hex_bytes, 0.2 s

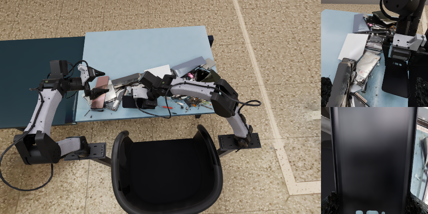R -100 952 414, -51 86 -2, -8 -3 100, 68. L -263 785 440, 88 38 29, 31 1 -95, 88. Camera 1026, -1 93 38, 100 1 0

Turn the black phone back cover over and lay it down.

7AA7FF8C480963180355780080080080080080010C
